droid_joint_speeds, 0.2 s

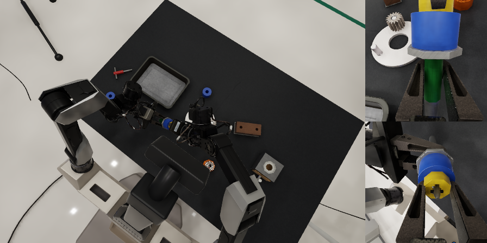R joints 53 115 -111 39 8 33, 298 91 154, -5 68 -73, 24 -70 -67, 28. L joints -12 88 -25 -47 -54 50, 298 135 104, 23 -90 -36, -97 -19 -16, 18. Camera 208 -21 855, 18 13 -98, 59 -80 0

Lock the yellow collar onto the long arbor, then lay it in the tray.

[0.00, 0.02, 0.00, -0.01, 0.05, 0.00, 0.58, 0.00, 0.00, 0.00, 0.00, 0.00, 0.00, 1.00]
